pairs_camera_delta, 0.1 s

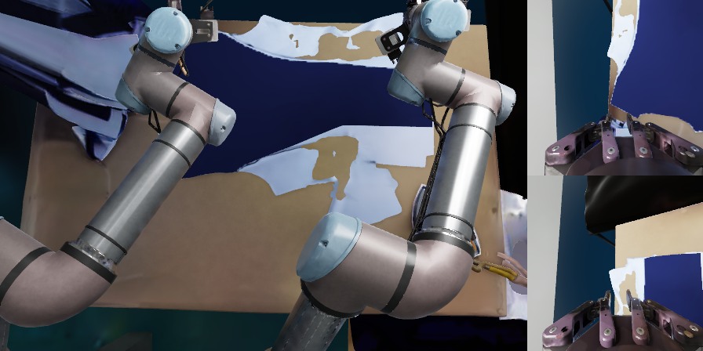R 339 -355 1151, 7 -27 96, 1 96 27, 35. L -198 -330 1136, -11 -27 96, 1 96 27, 34. Camera 1250, 2 -17 -99

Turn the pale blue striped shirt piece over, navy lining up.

R: position x=-1 y=+0 z=+2 rotation rx=-0.1 ry=-0.1 rz=+0.0 grip=-1 | L: position x=+0 y=-1 z=+4 rotation rx=-0.2 ry=-0.1 rz=+0.0 grip=+1
